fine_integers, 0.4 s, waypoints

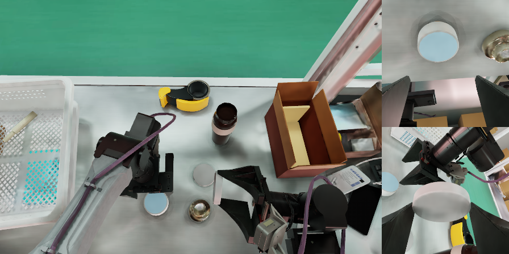R 253 -75 243, 17 99 0, 65 -11 76, 72. L 280 95 115, 1 -11 -99, -3 -99 11, 87. Camera 149 0 786, 43 -3 -90, -6 -100 0
25319,-7490,24336,-8492,-17983,-19132,7169,27966,9482,11470,30344,-404,176,8665

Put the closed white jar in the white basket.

25408,-7536,24498,-8525,-18040,-19219,3114,27789,10032,7759,31350,-1781,-225,8654
